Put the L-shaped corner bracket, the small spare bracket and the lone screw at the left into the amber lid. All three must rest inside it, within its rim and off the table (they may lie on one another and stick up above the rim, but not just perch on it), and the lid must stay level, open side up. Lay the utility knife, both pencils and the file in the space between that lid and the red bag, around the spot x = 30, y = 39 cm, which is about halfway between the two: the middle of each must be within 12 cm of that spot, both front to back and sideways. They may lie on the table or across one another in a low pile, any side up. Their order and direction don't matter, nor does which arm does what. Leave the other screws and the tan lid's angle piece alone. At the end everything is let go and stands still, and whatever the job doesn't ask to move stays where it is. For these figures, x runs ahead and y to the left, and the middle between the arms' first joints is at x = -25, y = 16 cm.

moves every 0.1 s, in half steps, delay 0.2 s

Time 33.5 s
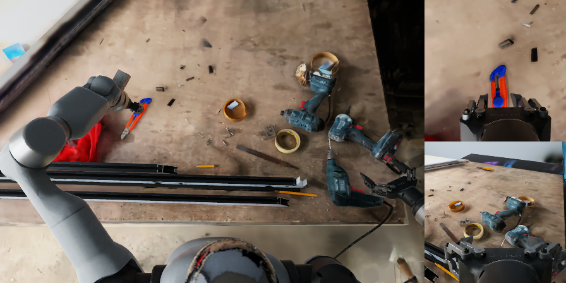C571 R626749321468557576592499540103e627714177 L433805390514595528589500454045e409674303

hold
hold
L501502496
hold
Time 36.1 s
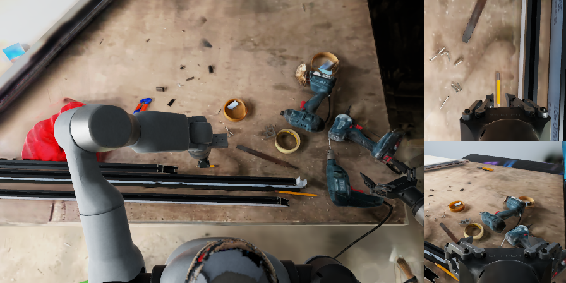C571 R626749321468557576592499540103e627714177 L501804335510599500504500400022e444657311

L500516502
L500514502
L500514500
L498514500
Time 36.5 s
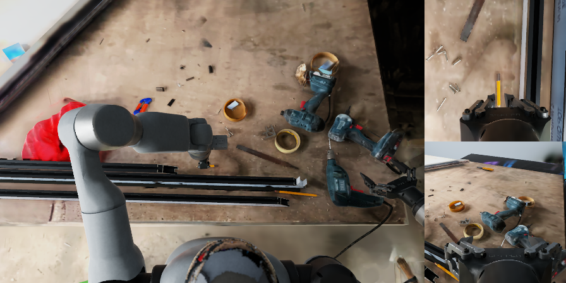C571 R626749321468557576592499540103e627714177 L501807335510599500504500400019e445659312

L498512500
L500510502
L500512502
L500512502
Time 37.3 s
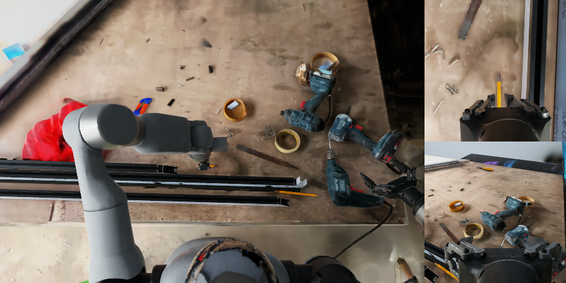C571 R626749321468557576592499540103e627714177 L501811335510599500504500400019e445663314

L498512502
L498508502
L500504500e492508503
Le492508501
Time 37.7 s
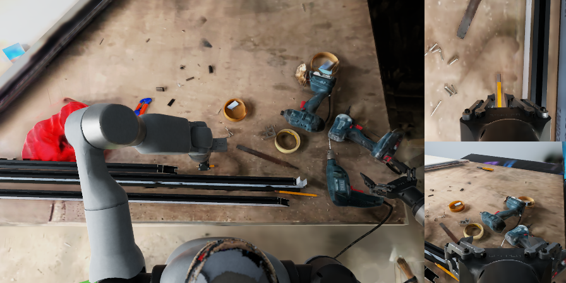C571 R626749321468557576592499540103e627714177 L501813335510599500504500400019e446664314

hold
hold
hold
L500500502500500500481
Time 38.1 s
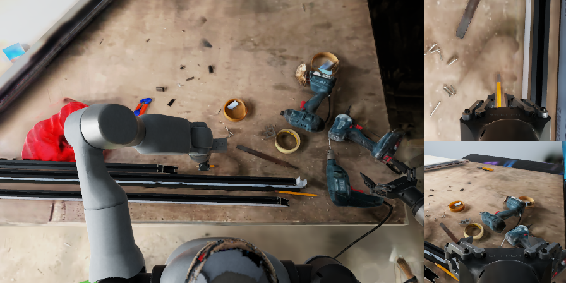C571 R626749321468557576592499540103e627714177 L501814335510599500504500400019e445665315

L500500500500502500481
L500500500500500500490
L500500498500500500495
L500500500500500500495
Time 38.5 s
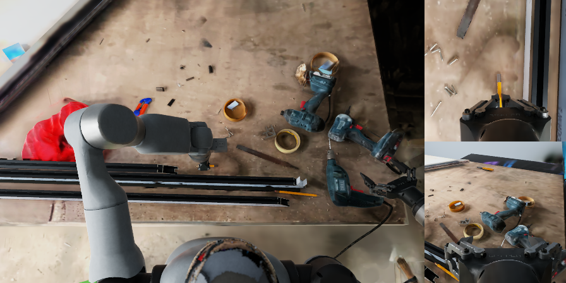C571 R626749321468557576592499540103e627714177 L501814336510599500503500400006e445665315

L500500498500500500495
L496490499
L492478501
L489470505
L489470505
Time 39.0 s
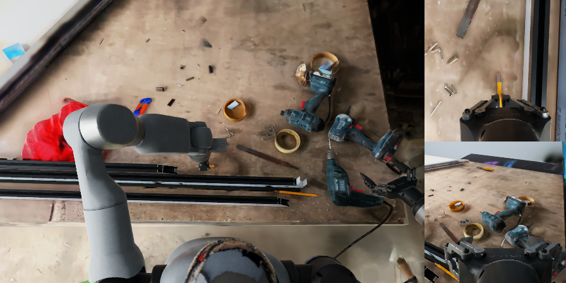C571 R626749321468557576592499540103e627714177 L501813336510599500504500400006e444664314

L492476503
L494488501
L496498499
hold
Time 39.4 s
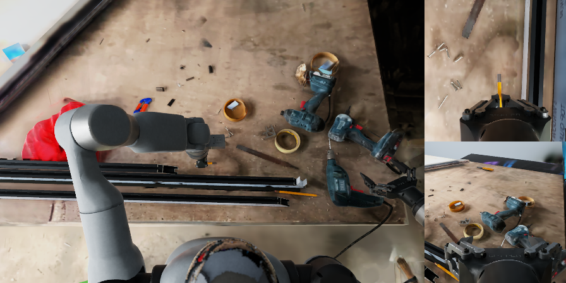C571 R626749321468557576592499540103e627714177 L499807336511599501504500400006e442660312

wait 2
L434494539501492504495e471492490
L283480608500470512495e408484465
L317482596503472510495e423486469
L267478581502466512494e413490458
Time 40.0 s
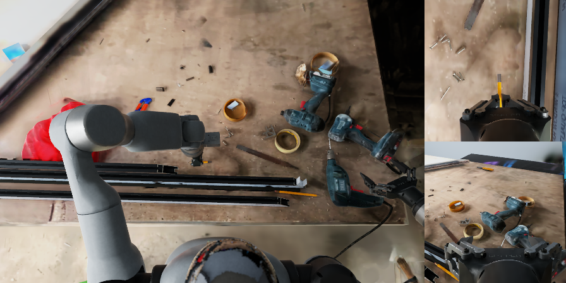C571 R626749321468557576592499540103e627714177 L488807341508600500508499400006e438659310

L277478538495470509494e415494456
L338486534501476510494e446496470
L479494509
L507496505
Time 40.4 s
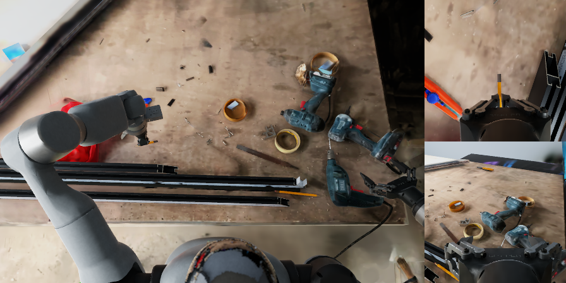C571 R626749321468557576592499540103e627714177 L443803354500600500530500404006e420657302

L503498505
L501498504
L502498502
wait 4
L500520502e501514508
L500556502e501538522
L499568496e500546526
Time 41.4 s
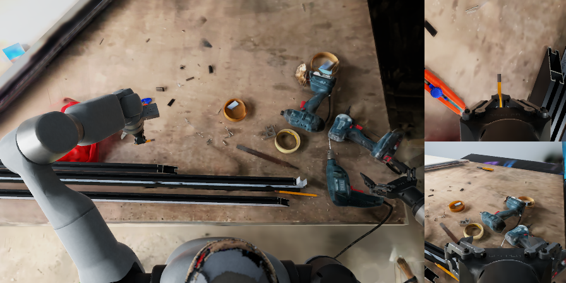C571 R626749321468557576592499540103e627714177 L442803355500600500530500405006e420658302

L499538496e500526514
L500506502
L499498504
hold
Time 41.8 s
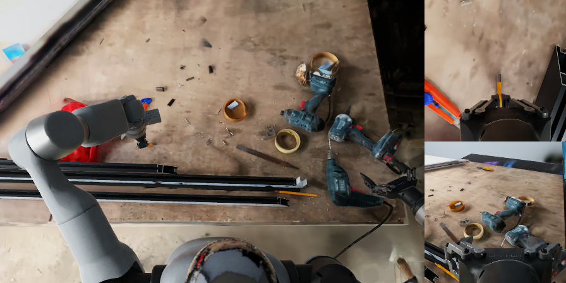C571 R626749321468557576592499540103e627714177 L442812354500600500530500405006e420664306

hold
hold
R500500500500500500460 L500500500500500500514
R500500500500500500460 L500500500500500500511
R500500500500500500460e505466497 L498496502500500500509
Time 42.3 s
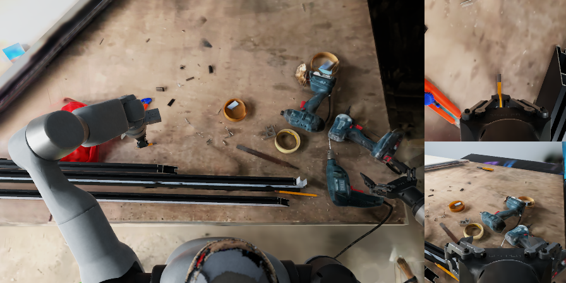C571 R626749321468557576592499540098e627714177 L442812355500600500530500405007e420663306

R500500500500500500460e505456497 L498492502e520484503
R500504498498500500460 L495490503e524480503
R500500500500500500466 L494490503
R500498502500500500481 L494492499
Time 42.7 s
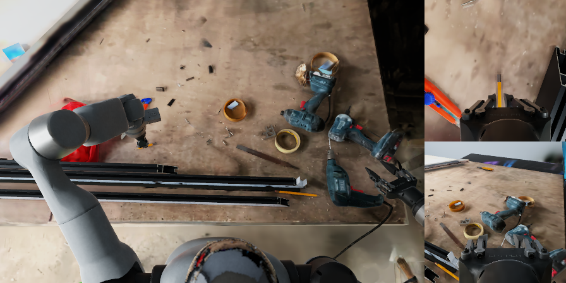C571 R626750320468557576592499540042e628710177 L443811355500600500530500405016e421662306

R500498502500500500492e504460499 L496492499
Re504460499 L496492499
R501504496 L496492499e518486500
L496492499e520484501
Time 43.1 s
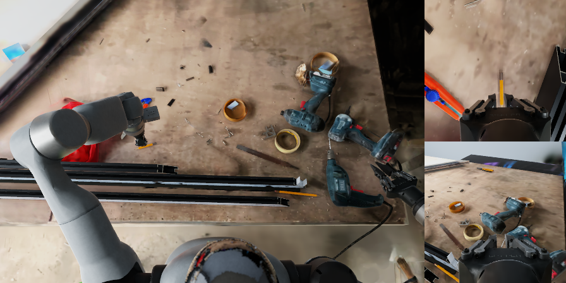C571 R626749321468557576592499540016e628707177 L442809356500600500530500405016e423660305

L494490499
L496492497
hold
L501502496
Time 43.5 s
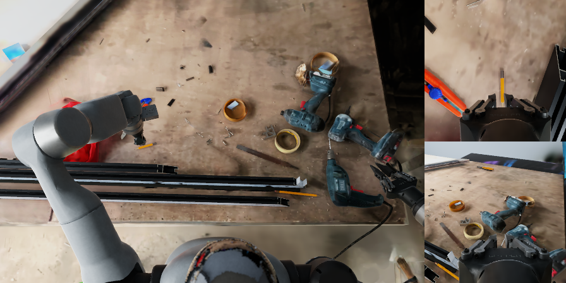C571 R626749320468557576592499540016e628706177 L441807356500600500530501405016e425658305

L501502496
L501502496
L501502496
hold
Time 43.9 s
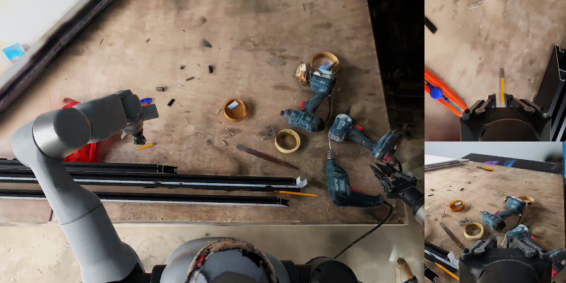C571 R626749320468557576592499540016e628705177 L441807356500600500530500405016e425658305

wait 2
L493480507e499488492
L479424521e498458473
L462358541e497424447
L453322548e495412431
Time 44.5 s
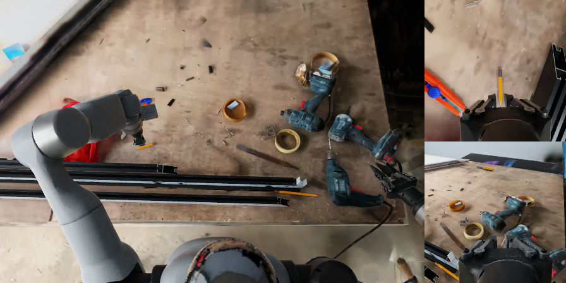C571 R626749320468557576592499540016e628705177 L440804355500600498530498405016e425655303

L453334532e495424431
L467386518e495450449
L485452508e497480477
L495490503
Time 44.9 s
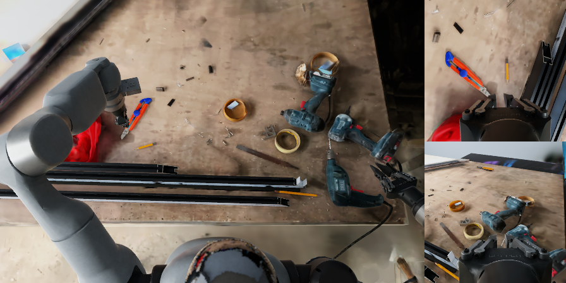C571 R626749320468557576592499540016e628705177 L432772361500600499529499404016e425641292

hold
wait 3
R489512505498494500500e509500509
R464544511492480497500e534500535
R429588517483462494500e563500571
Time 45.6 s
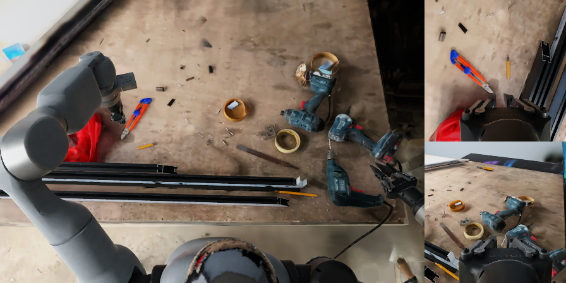C571 R625750321467557575592499540016e630705178 L431769362500600500530500405016e425639290

R402620511475446491500e582498606
R390640495467436487500e587494633
R397648474464432483500e579490648
R417640456466432479500e564488652
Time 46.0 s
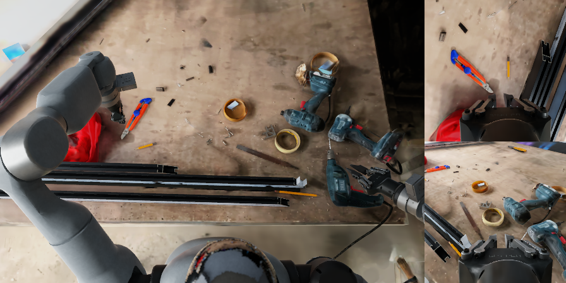C571 R610769322452569554575501566016e641704193 L431769362500600500530500405016e424639290

R445620446469438478500e544486639
R471590450474450480500e527488613
R486554468485470488500e513492570
R498522488495488495500e504496529
